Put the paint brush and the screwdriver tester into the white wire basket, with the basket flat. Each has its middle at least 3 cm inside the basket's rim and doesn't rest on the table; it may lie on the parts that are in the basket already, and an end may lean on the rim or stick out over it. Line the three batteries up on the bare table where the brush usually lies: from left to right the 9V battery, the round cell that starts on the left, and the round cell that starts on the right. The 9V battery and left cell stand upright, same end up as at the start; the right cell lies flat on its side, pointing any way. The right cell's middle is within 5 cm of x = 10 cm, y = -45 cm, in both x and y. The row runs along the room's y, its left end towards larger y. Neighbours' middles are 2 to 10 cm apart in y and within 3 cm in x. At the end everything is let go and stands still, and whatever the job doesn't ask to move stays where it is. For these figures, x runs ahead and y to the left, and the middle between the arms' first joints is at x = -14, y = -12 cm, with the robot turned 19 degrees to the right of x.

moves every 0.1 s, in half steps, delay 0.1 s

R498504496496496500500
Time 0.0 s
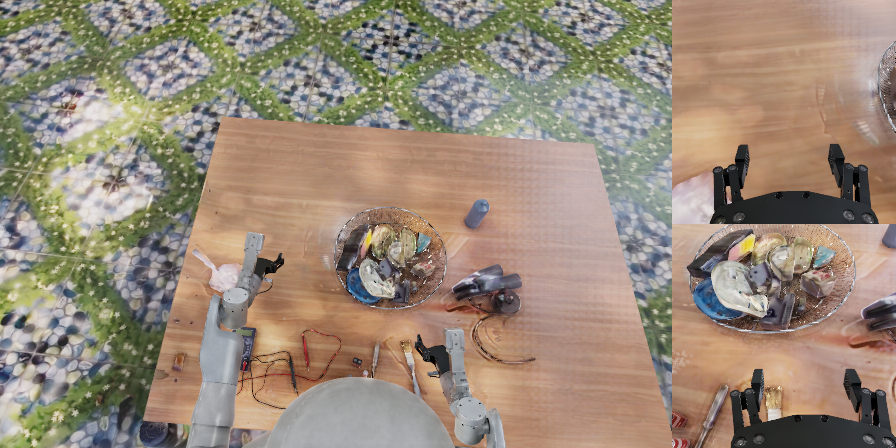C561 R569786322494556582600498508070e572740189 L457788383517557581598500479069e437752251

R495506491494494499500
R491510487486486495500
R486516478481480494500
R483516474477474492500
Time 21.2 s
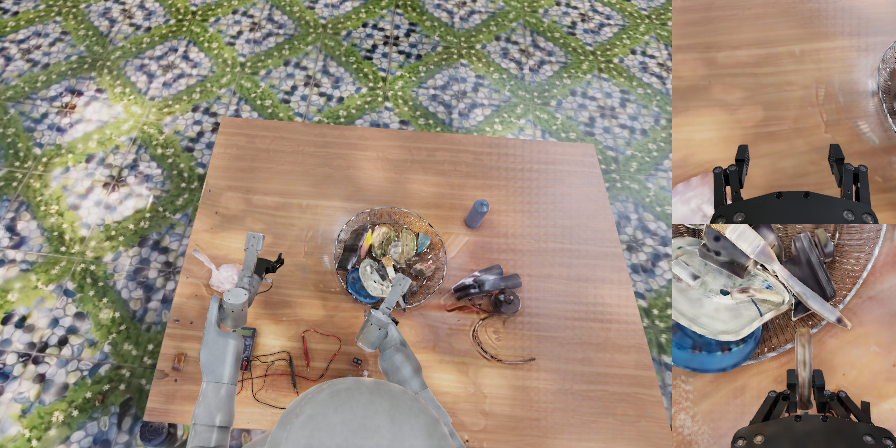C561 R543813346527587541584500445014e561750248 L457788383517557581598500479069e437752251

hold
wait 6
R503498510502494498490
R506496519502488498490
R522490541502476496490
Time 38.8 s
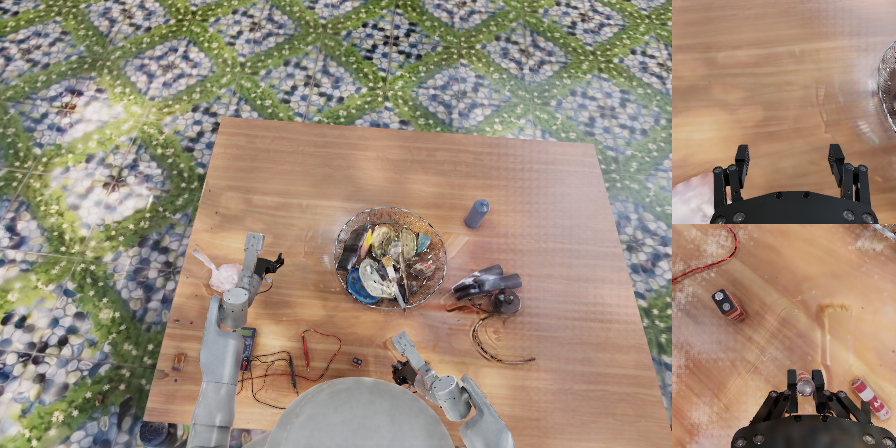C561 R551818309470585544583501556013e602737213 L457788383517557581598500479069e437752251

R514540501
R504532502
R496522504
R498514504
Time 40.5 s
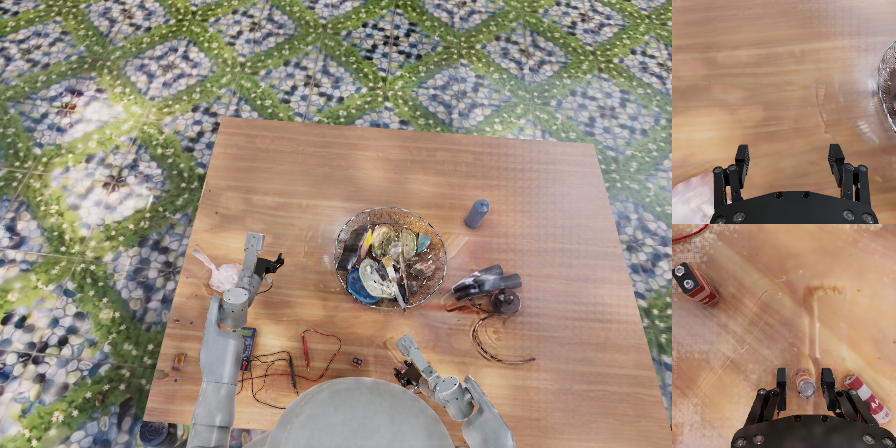C561 R553825310470585544583500556030e603737214 L457788383517557581598500479069e437752251

R503458490500496500500
R501442486500494500500
R479446494500482500500
R454458499498472500500
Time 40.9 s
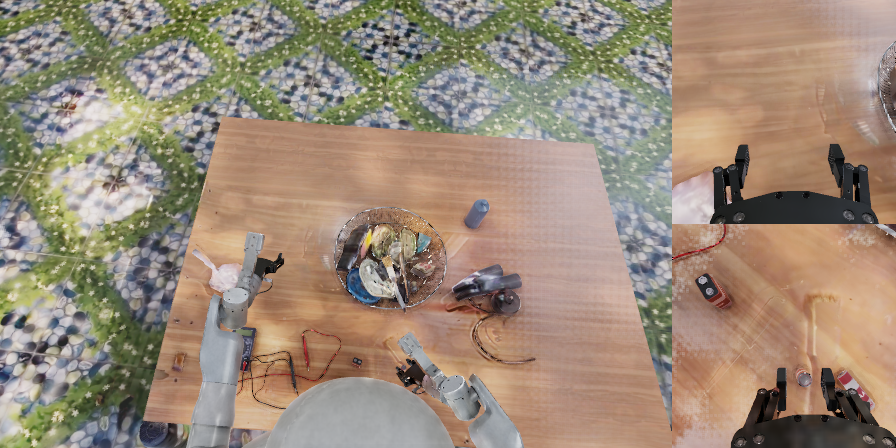C561 R551815308467585541579501562030e606735216 L457788383517557581598500479069e437752251

R430470513500462500507
R416480519502456500507
R420496520502458498506
R423504522502460500500
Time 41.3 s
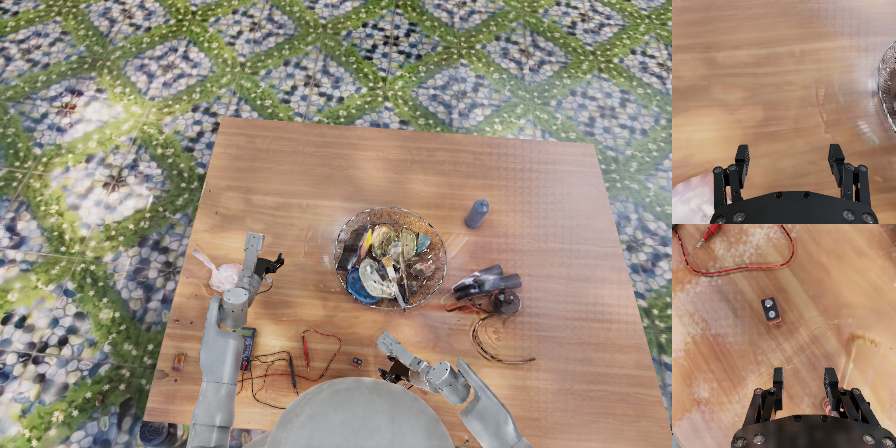C561 R535812310457585530557500582037e608735227 L457788383517557581598500479069e437752251

R436508517500466502500
R450510517502474500500
R467508511502484500500
R475506505500490500500
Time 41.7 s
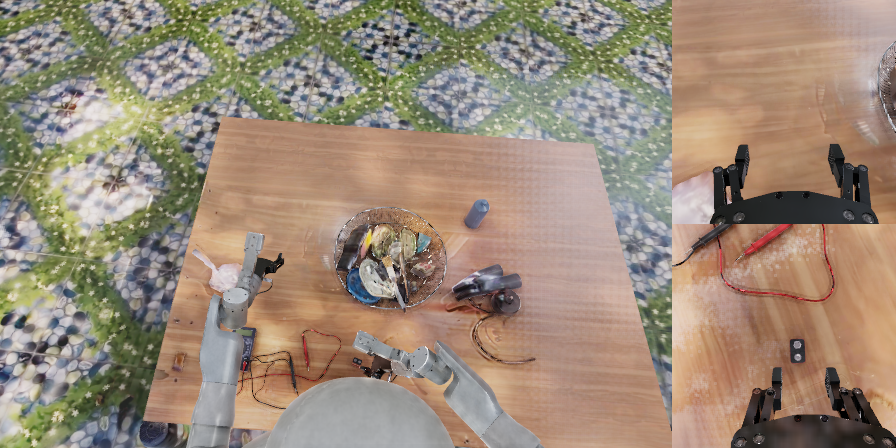C561 R525814312451585521540500592038e605737238 L457788383517557581598500479069e437752251

R490504503
R494500501
hold
hold
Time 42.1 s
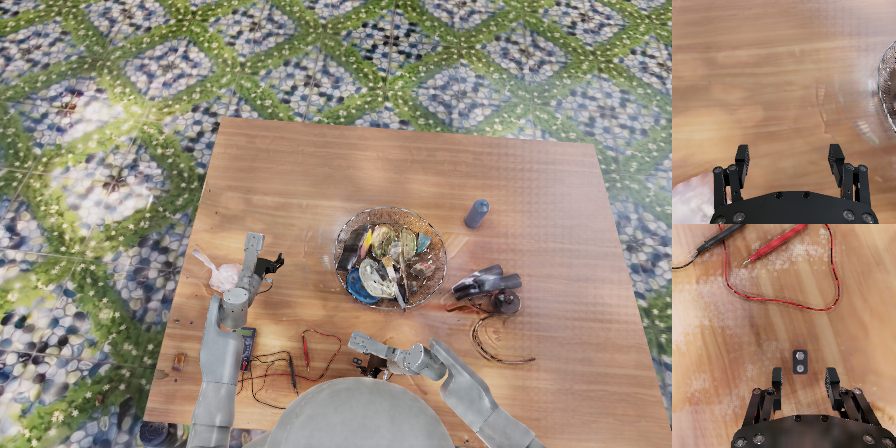C561 R523814313451585520538500593038e603737240 L457788383517557581598500479069e437752251

R494512501
R492522503
R488536503
R485546505
R485542505
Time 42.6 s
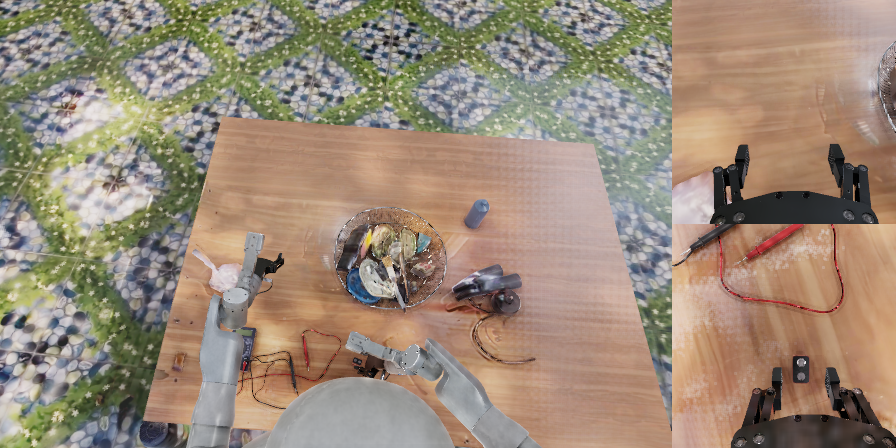C561 R521821313451585520538500593038e601739241 L457788383517557581598500479069e437752251

R487534505
R492522503
R494514501
R498506502500500500462
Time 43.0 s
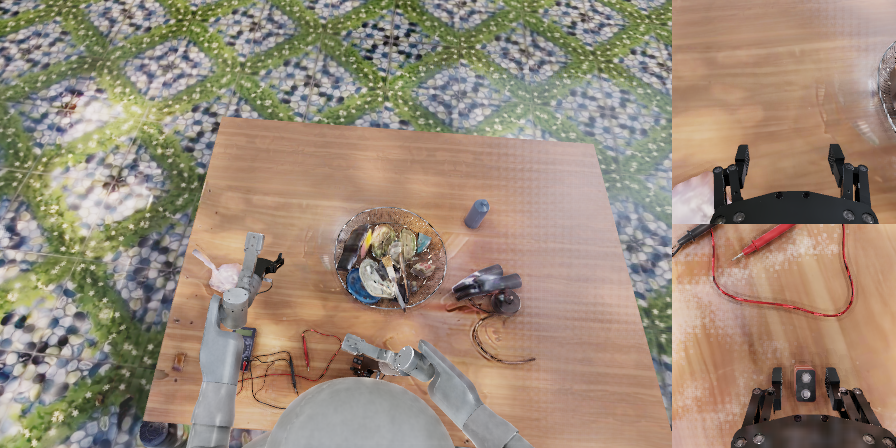C561 R520826314451585520538500593038e597741242 L457788383517557581598500479069e437752251

R500502502500500500462
R500500502500500500475
R500500500500500500485
R500500500500500500485
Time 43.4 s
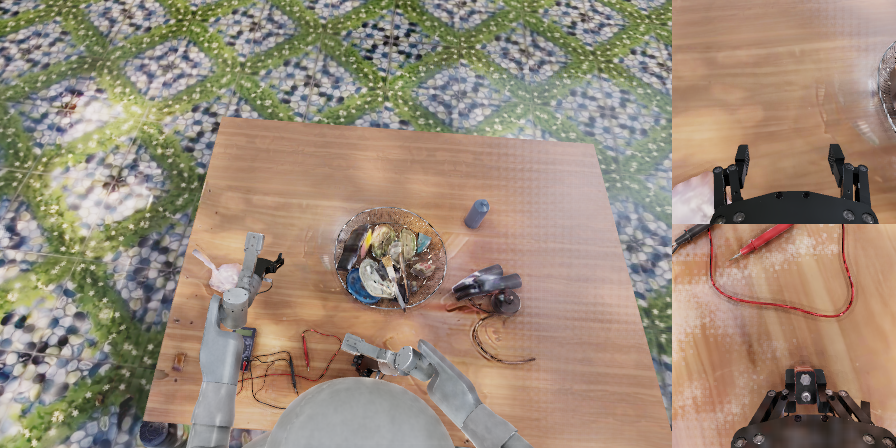C561 R520827314451585520538500593016e597741243 L457788383517557581598500479069e437752251

R500500500500500500485
R500488500
R500478500
R506458499
R512442497
R517454496
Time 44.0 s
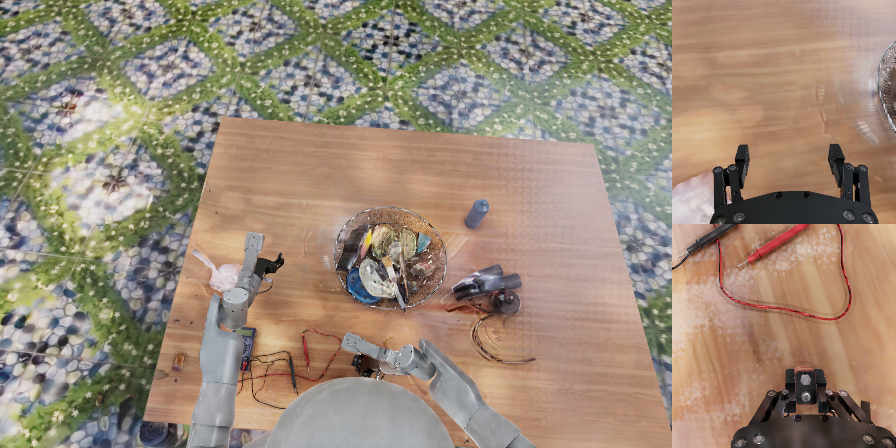C561 R520819313451585519537501593016e600740242 L457788383517557581598500479069e437752251

R517472494
R513490493
R507498495
R502502496
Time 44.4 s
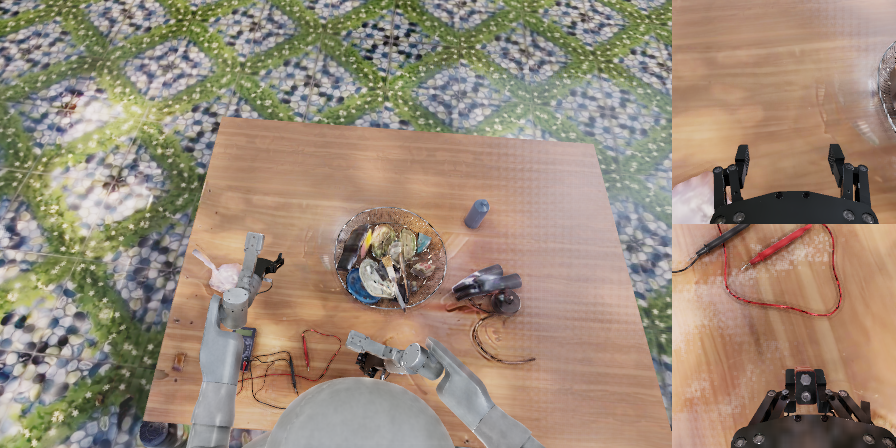C561 R522815313451585520537500593016e603738240 L457788383517557581598500479069e437752251

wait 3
R515502492500504500490
R526502485500508500490
R549508471500514500490
R566510461500520500490
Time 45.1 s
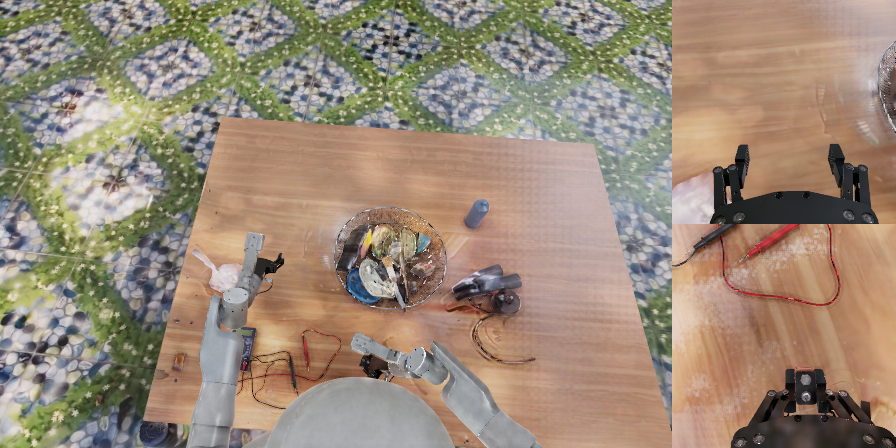C561 R527815311452584523543500590016e605737236 L457788383517557581598500479069e437752251

R560532464498518500490
R537546472498512500490
R518546486498506500490
R505538492
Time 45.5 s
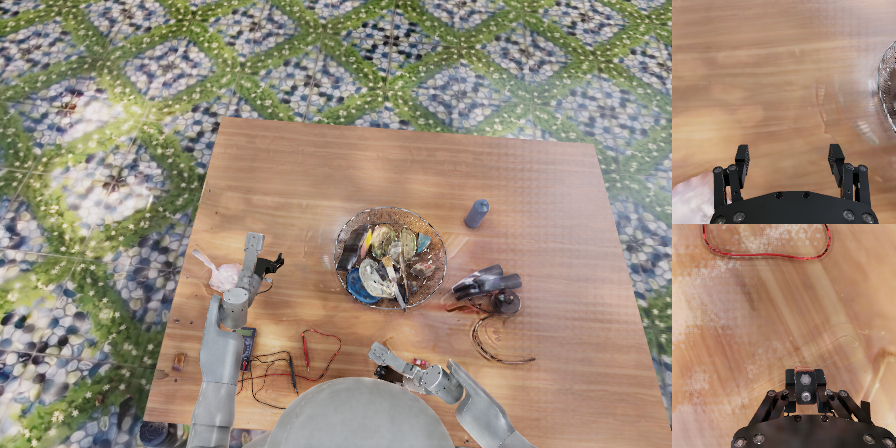C561 R536823305455585527552500586016e608735228 L457788383517557581598500479069e437752251

R498524500
R496516500
R498506502502500500518
R496500504502500500518
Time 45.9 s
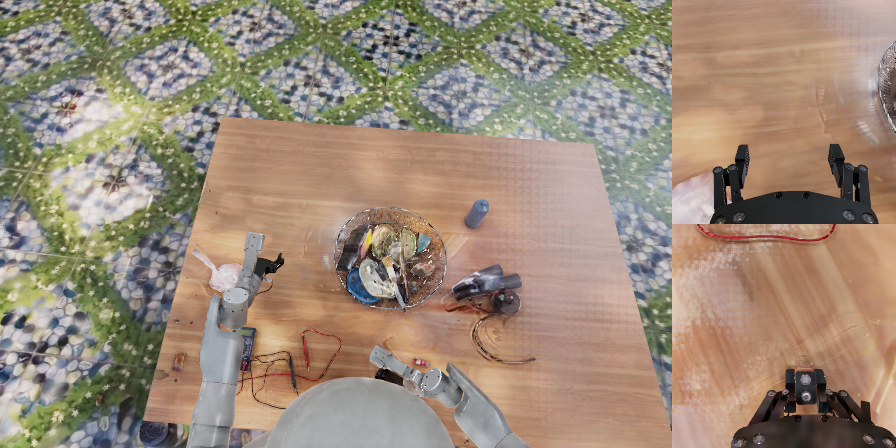C561 R536826305455585527552500586018e607736228 L457788383517557581598500479069e437752251

R498500502500500500514
hold
hold
hold
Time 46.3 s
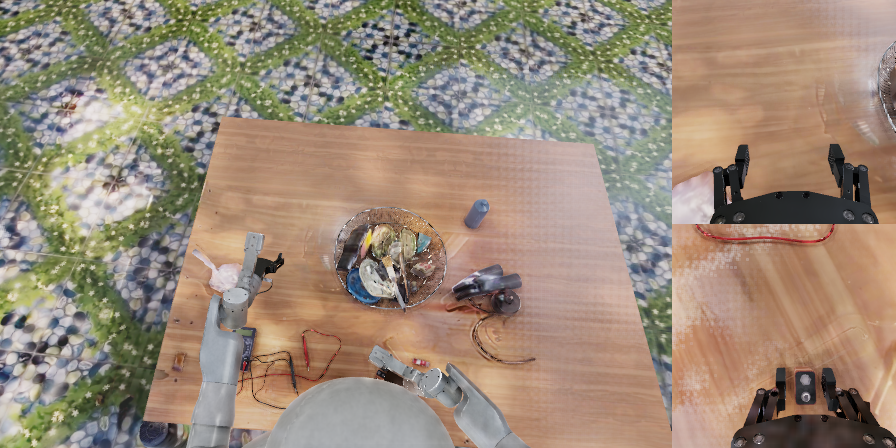C561 R536826305455585527552500586032e607736228 L457788383517557581598500479069e437752251

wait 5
R502488498
R504474498500504500500
R513450495504510502500
R517434488504514504500
R522440478506526505500
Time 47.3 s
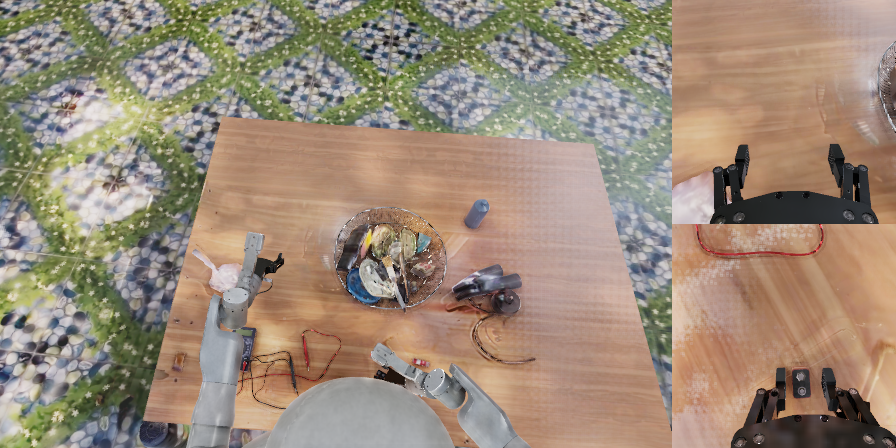C561 R537817305455584531557500582032e609733222 L457788383517557581598500479069e437752251

R525448476509536507500
R524462462507540511500
R526466464509542511500
R520474466505536509500
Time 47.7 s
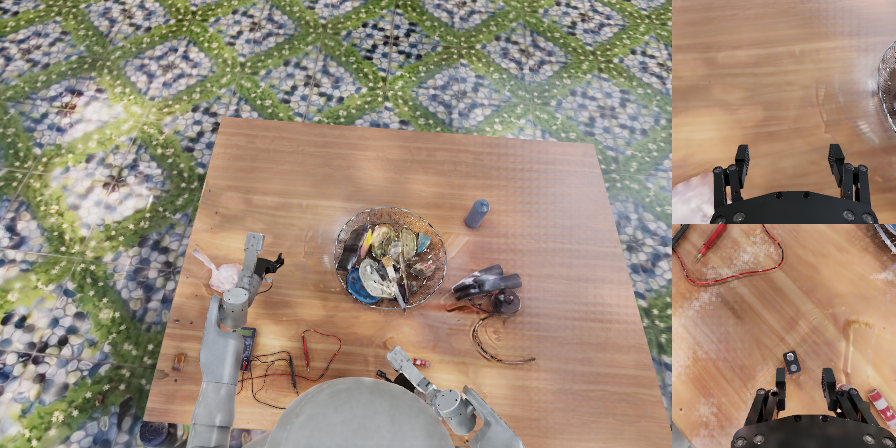C561 R543807302462577551579498562032e611728208 L457788383517557581598500479069e437752251

R513480469503528508500
R508484483503518506500
R505492486502512502500e483496466
R503494494502506502500e486500478
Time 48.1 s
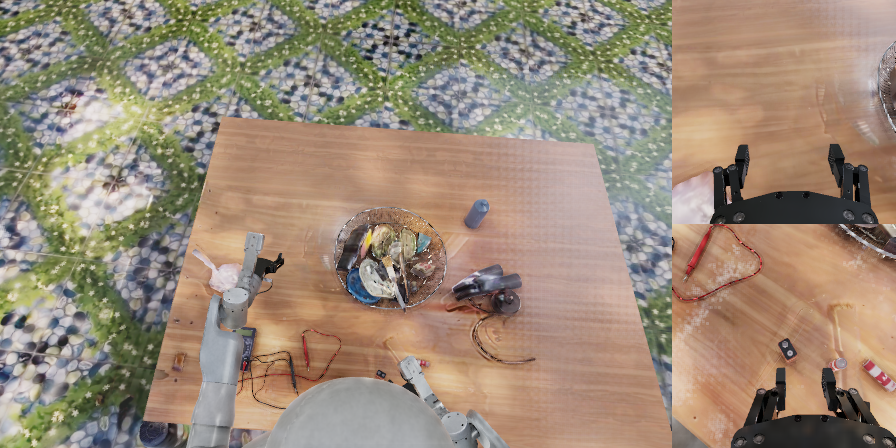C561 R546804298467575558587500550032e608726198 L457788383517557581598500479069e437752251

R498498496
hold
hold
hold
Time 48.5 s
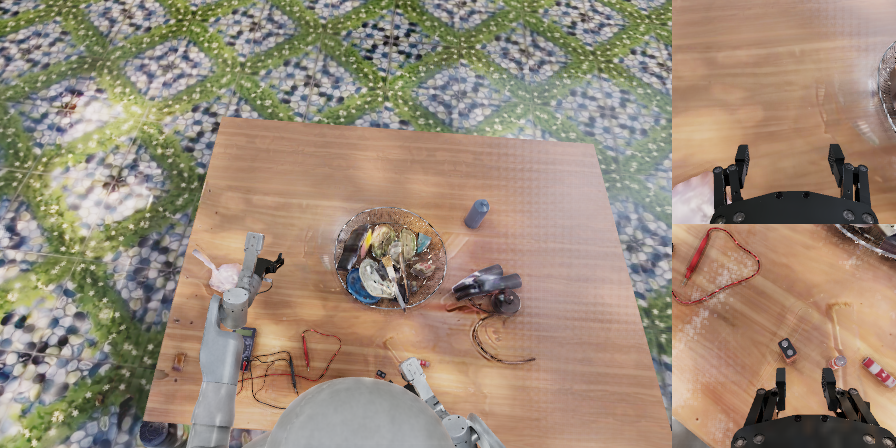C561 R545804297467575558587501549032e607726197 L457788383517557581598500479069e437752251

hold
hold
hold
hold
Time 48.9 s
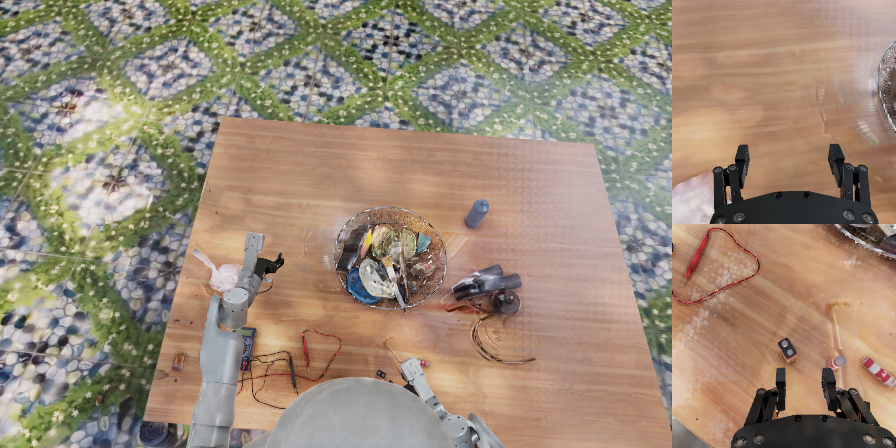C561 R545804297467575558587501549032e607726196 L457788383517557581598500479069e437752251

hold
hold
hold
hold
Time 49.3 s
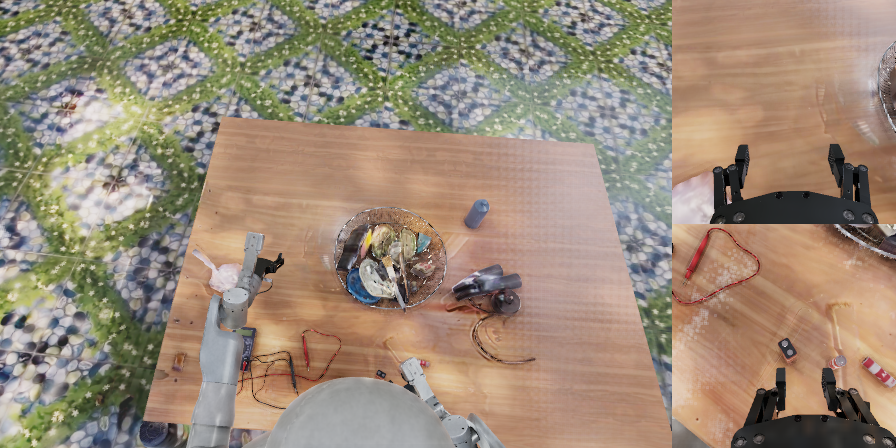C561 R545804297467575558587501549032e607726196 L457788383517557581598500479069e437752251

hold
hold
hold
hold
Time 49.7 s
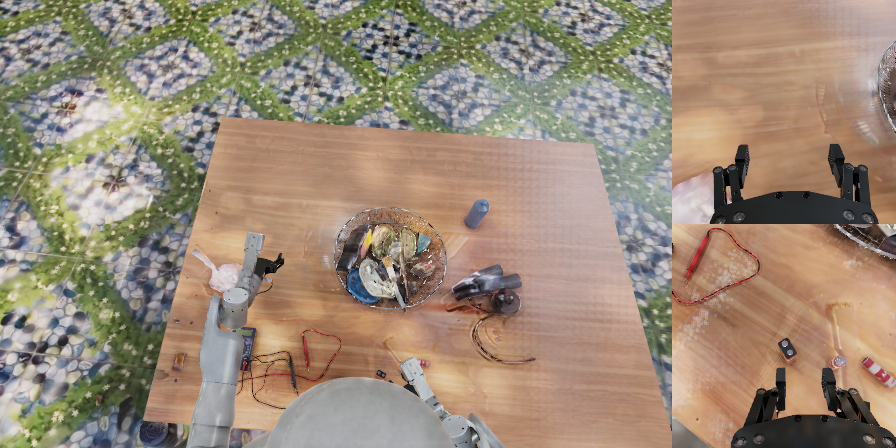C561 R545803297467575558587501549032e607726196 L457788383517557581598500479069e437752251

done
